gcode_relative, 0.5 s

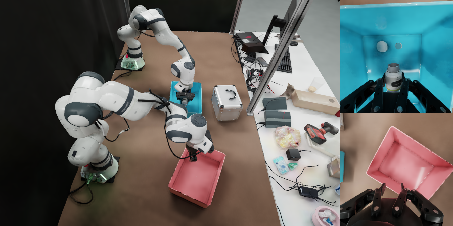R 507 -482 180, -1 3 -100, 20 -98 -3, 53. L 467 28 53, -2 -2 -100, -100 2 2, 47. Camera 431 -981 1180, -5 62 -78, 100 8 0

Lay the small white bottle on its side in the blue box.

T1 G91 G1 X0.2 Y-134.1 Z-5.8 A0.8 B0.6 C-23.1 S52.8
T2 G91 G1 X-0.1 Y0.3 Z-12.1 A0.1 B0.1 C-0.1 S7.3
